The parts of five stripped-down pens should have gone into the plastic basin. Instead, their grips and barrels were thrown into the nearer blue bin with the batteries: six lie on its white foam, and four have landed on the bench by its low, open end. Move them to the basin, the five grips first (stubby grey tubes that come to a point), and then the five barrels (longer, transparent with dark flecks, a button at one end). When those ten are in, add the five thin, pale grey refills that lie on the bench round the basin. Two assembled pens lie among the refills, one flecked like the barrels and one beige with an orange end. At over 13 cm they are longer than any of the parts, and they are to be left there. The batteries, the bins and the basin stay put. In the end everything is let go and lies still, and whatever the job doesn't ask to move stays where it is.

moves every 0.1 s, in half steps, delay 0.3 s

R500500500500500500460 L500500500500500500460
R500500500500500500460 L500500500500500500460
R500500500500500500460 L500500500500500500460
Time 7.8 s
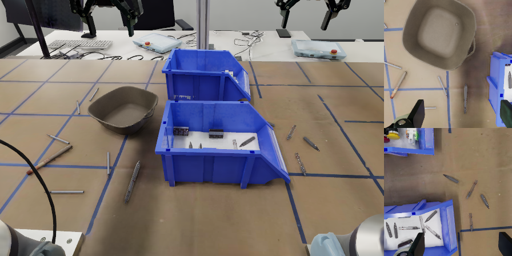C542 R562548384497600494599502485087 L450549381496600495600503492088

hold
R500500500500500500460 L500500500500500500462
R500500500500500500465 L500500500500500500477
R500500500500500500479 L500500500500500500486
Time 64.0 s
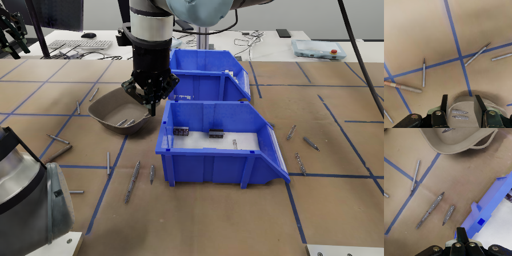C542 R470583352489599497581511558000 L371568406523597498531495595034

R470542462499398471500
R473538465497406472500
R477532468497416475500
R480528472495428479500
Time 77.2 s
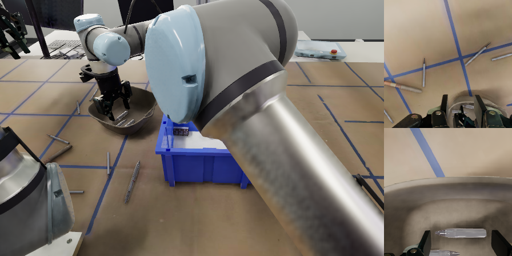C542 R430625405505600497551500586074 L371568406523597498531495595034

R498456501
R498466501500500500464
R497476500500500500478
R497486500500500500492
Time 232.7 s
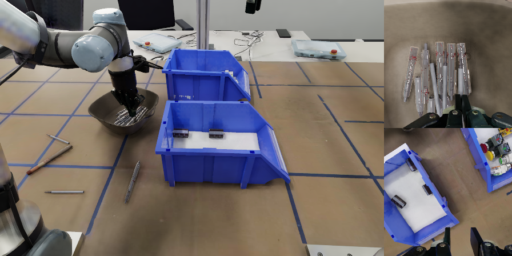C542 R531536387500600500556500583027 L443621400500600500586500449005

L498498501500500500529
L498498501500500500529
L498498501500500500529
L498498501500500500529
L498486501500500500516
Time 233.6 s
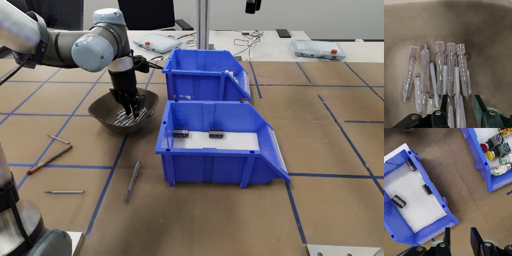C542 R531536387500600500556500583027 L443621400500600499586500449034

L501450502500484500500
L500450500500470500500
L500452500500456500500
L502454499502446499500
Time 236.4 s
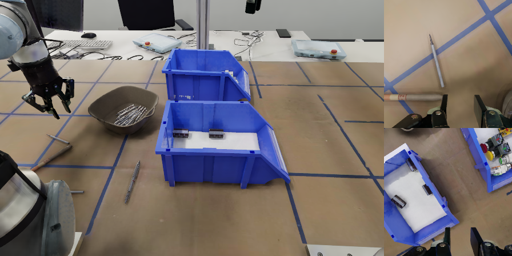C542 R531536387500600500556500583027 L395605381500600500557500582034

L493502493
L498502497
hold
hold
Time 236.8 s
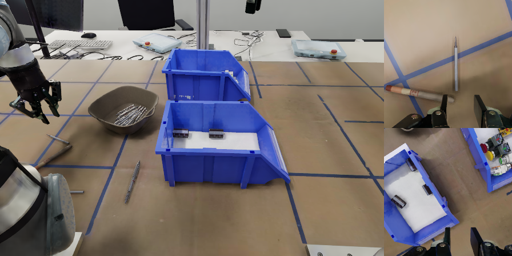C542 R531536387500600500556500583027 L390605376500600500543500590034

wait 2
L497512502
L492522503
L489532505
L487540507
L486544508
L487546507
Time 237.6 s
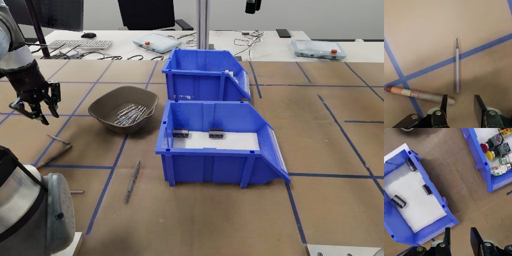C542 R531536387500600500556500583027 L389606376500600500542500591034

L487546507
L489548505
L489548505
L491548504
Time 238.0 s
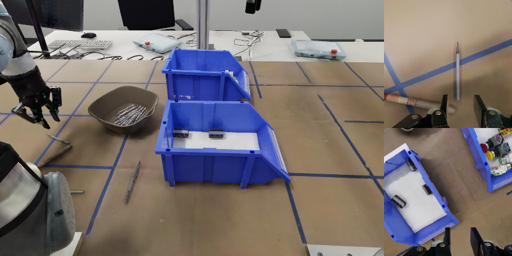C542 R531536387500600500556500583027 L387611377500600500542500591034

L492548503
L494550502
L496550501
L497548502
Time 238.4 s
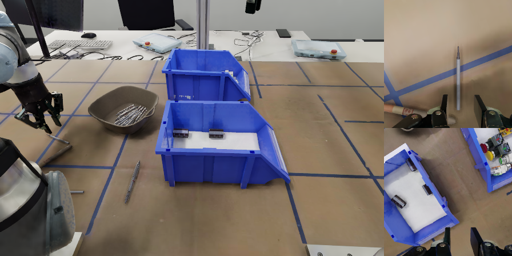C542 R531536387500600500556500583027 L386617378500600500542500591034

L498538501
L500536500
L500534500
L500532500
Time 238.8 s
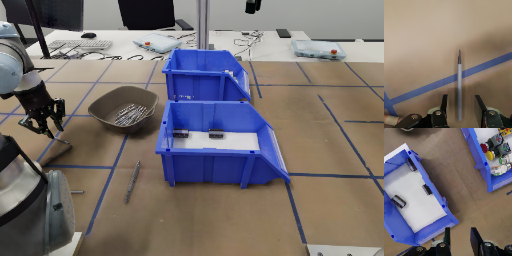C542 R531536387500600500556500583027 L385622378500600500542500591034

L500524500
L500516500
L500510500
L502506499
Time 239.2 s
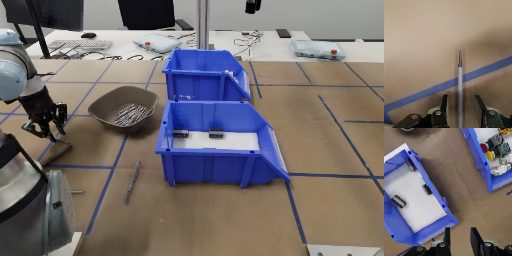C542 R531536387500600500556500583027 L385626378500600500542500591034

L502504499500500500466
L502502499500500500466
L500500500500500500466
hold
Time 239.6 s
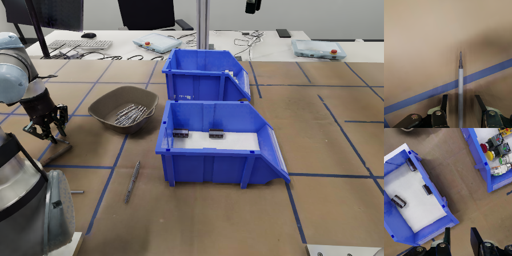C542 R531536387500600500556500583027 L385628378500600500542500591034

L500498500500500500481
L500498500500500500495
L500498500500500500495
L500498500500500500495
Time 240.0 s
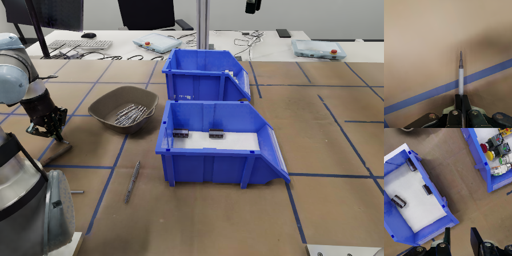C542 R531536387500600500556500583027 L385628378500600500542500591005

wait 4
L500490503
L500482500
L500474500
L500468500
L500464500500504500495
L500462500500508500495
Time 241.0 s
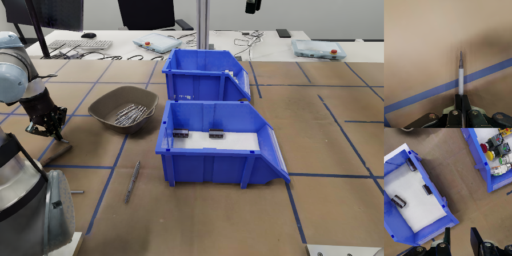C542 R531536387500600500556500583027 L385627378500600500542500591005

L500464500500522500495
L500464500500532500495
L500474500500528500495
L500482500500522500495
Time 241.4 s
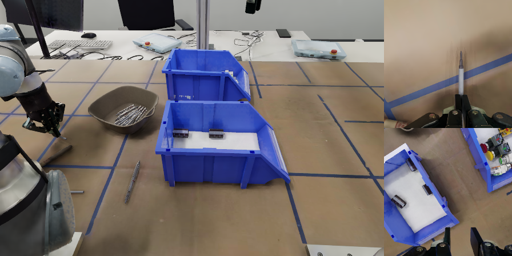C542 R531536387500600500556500583027 L385623378500600500544500590005

L502490499500514500495
L502496499500508500495
hold
hold
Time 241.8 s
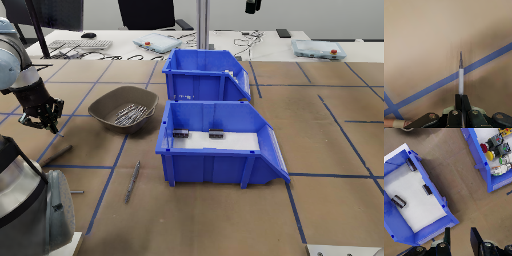C542 R531536387500600500556500583027 L385619378500600500553500585005

hold
hold
L507496507500506500495
L527480527500524500495
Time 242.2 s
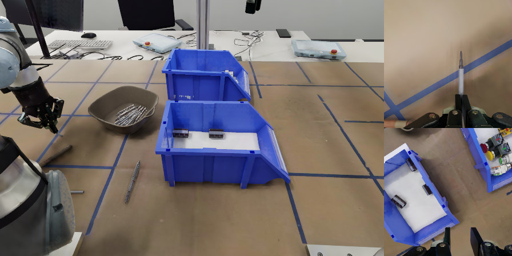C542 R531536387500600500556500583027 L385619378500600500556500583005

L558458557500552500495
L594434585500580500495
L631412603500606500495
L660396609500620500495
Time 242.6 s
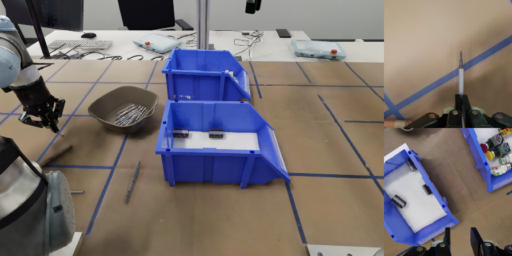C542 R531536387500600500556500583027 L386618379500600500559500581005

L674390601500624500495
L668396583498612501495
L639416560498590501495
L596444537498560501495
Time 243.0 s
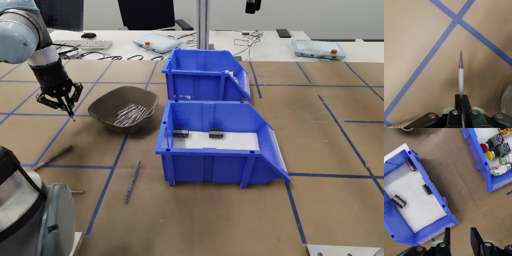C542 R531536387500600500556500583027 L400608391500600500585500552005

L557466521500536500495
L530484511500518500495
L514494505500508500495
L505498504
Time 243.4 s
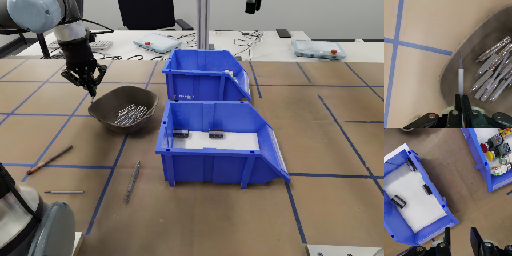C542 R531536387500600500556500583027 L417597399500600500599500514005

hold
hold
hold
hold
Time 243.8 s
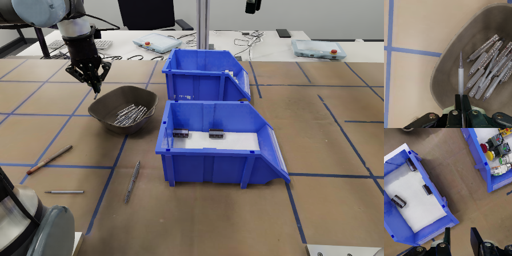C542 R531536387500600500556500583027 L420596400500600500600500509005

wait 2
L501506502500504500495
L510524510500518500495
L521550519500536500495
L535578529500558500495
L547602535500574500495
L556618536500584500495
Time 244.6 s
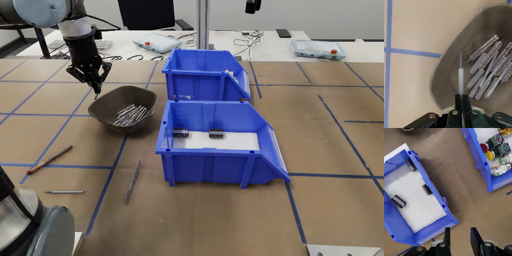C542 R531536387500600500556500583027 L420597400500600500600500506005

L558624532500586500495
L555614525500580500495
L544592517500564500495
L530562511500544500495
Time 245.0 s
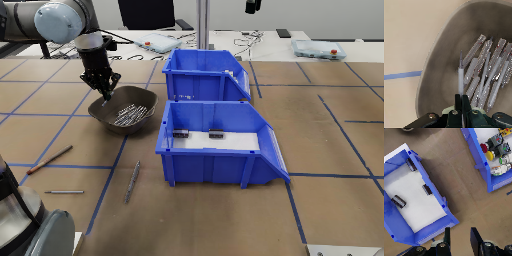C542 R531536387500600500556500583027 L425608404500600500598500479005

L518536504500526500495
L510520503500514500495
L506510501500506500495
L503504500
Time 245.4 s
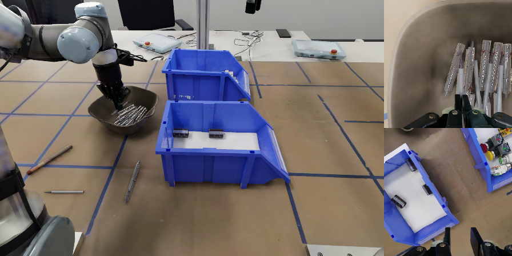C542 R531536387500600500556500583027 L431619407500600500588500453005

hold
hold
hold
hold
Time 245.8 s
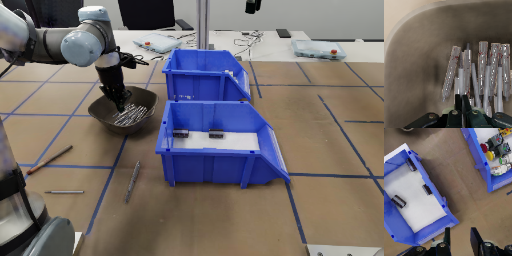C542 R531536387500600500556500583027 L431621407500600500586500449005

L500500500500500500529
L499498498500500500529
L499498498500500500529
L499498498500500500529
L500486500500500500516
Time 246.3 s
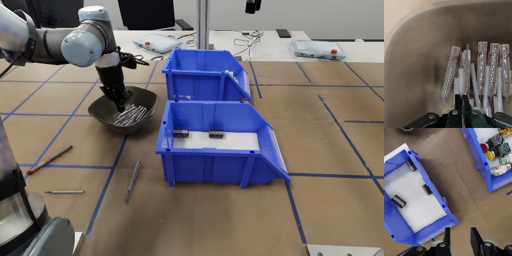C542 R531536387500600500556500583027 L432621407500600500586500449005

L500474500
L500464500
L500456503
L501454502500504500500
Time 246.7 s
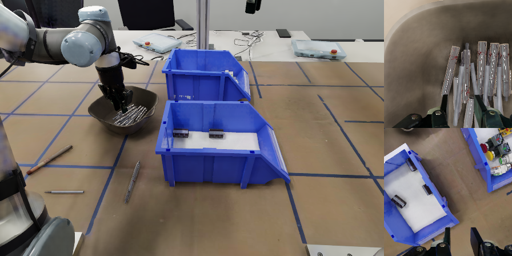C542 R531536387500600500556500583027 L432621407500600500586500449034

L501452502500508500500
L500450500500514500500
L500450500500520500500
L500450500500528500500
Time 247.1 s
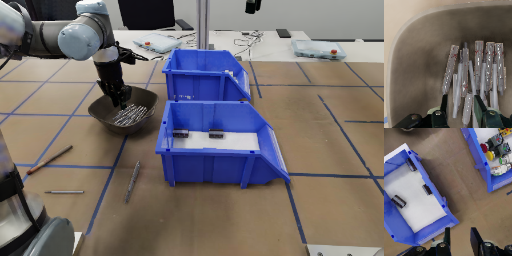C542 R531536387500600500556500583027 L432616407500600500586500449034

L500450503500534500500
L500450503500540500500
L500450503500546500500
L501460502500536500500
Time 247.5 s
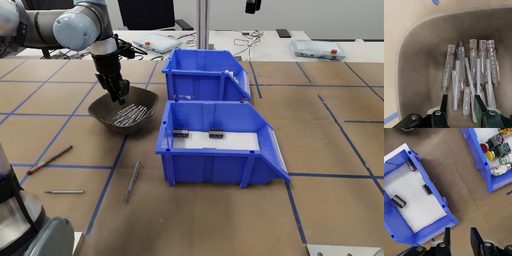C542 R531536387500600500556500583027 L432611407500600499582500442034

L501472502500526500500
L501482502500514500500
L501490502502508499500
L500494500
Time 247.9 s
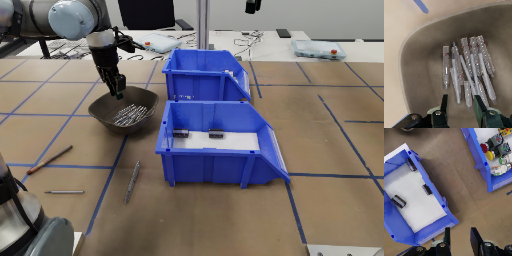C542 R531536387500600500556500583027 L431605407500600499571500429034

hold
hold
hold
hold
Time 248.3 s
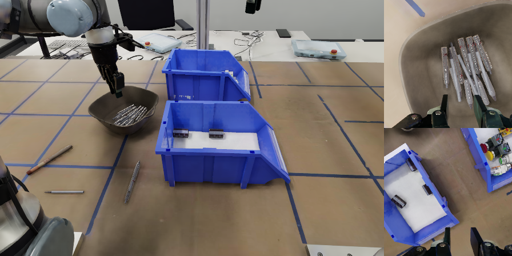C542 R531536387500600500556500583027 L432604407500600499567500426034

hold
L496500495
L485494479498506501500
L469486453498514501500
L449478423498526501500
L434474388500536500500
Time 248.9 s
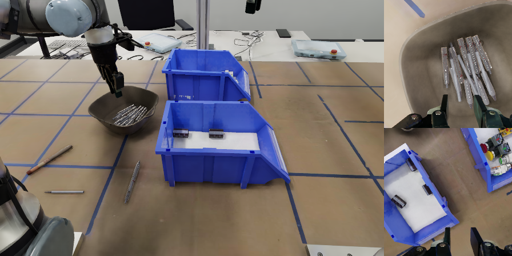C542 R531536387500600500556500583027 L431604407500600500567500426034

L423476359500544500500
L418480332500552500500
L420490311500556500500
L428502298500560500500
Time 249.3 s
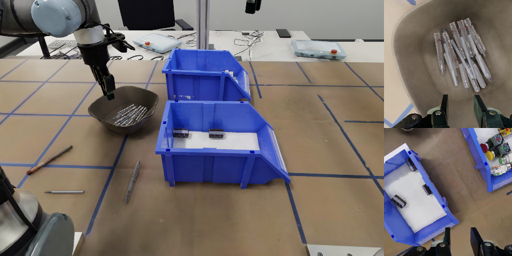C542 R531536387500600500556500583027 L426601399500600500560500420034

L438516291500562500500
L450530294500562500500
L463542305498560501500
L475552321498556501500
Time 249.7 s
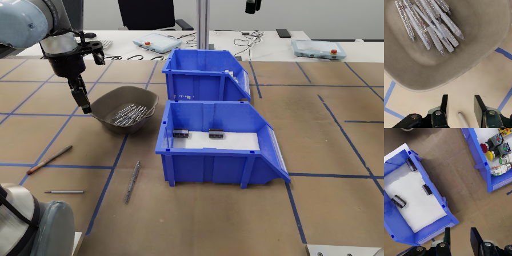C542 R531536387500600500556500583027 L416599377500600500540500408034

L485554346498550501500
L492550373500540500500
L496540409500530500500
L498528440500520500500
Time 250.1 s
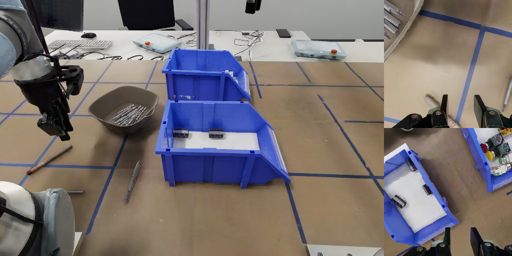C542 R531536387500600500556500583027 L411603354500600500516500401034

L500518466500512500500
L500510483500506500500
L501504492
L500502497
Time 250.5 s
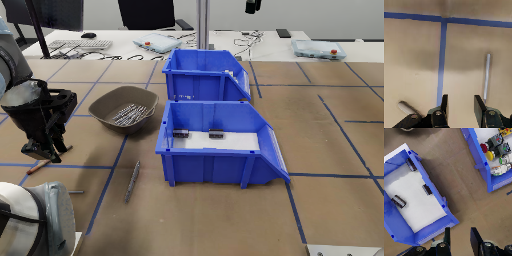C542 R531536387500600500556500583027 L410608341500600500502500400034

hold
hold
hold
L501508492
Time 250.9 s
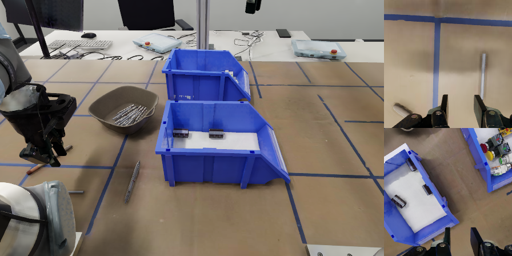C542 R531536387500600500556500583027 L410609340500600500500500400034

L504514482
L506522474
L507526468
L505528466
L507530465500502500500
L505532466
L507534468
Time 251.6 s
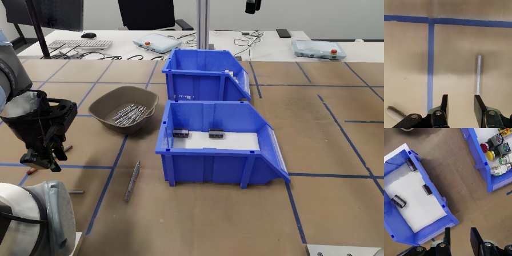C542 R531536387500600500556500583027 L411611337500600500500500400034

L506536471
L506538471
L504540475
L504542478
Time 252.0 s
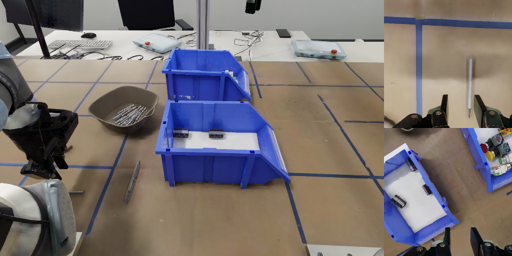C542 R531536387500600500556500583027 L412615333500600500500500400034

L503544483
L503546488
L503546493
L502548496
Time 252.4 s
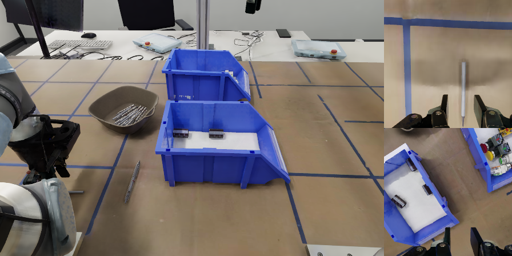C542 R531536387500600500556500583027 L412620330500600500499500400034

L500536497
L500524497
L500514497
L500508500
